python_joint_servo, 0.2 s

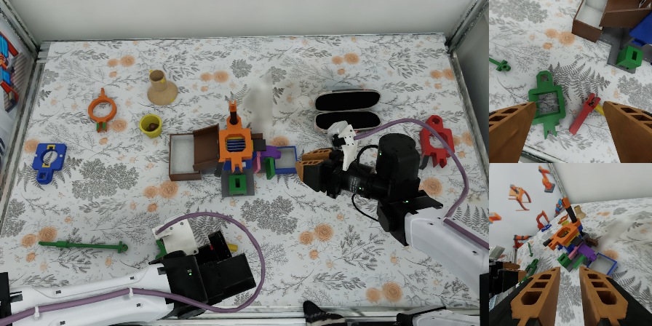R joints 11 82 32 22 -47 6, 324 -119 144, 45 83 -33, 70 -56 -44, 24. L joints -72 86 47 -49 -38 -94, 171 112 70, 57 16 -80, 39 -92 9, 90. Camera 5 -2 845, 42 0 -91, -1 -100 -1
right.servo_j([0.193, 1.432, 0.552, 0.392, -0.814, 0.108])
right.gripper.move(0.024)
left.servo_j([-1.249, 1.492, 0.822, -0.850, -0.666, -1.647])
left.gripper.move(0.090)

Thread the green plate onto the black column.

left.servo_j([-1.260, 1.493, 0.817, -0.968, -0.610, -1.749])
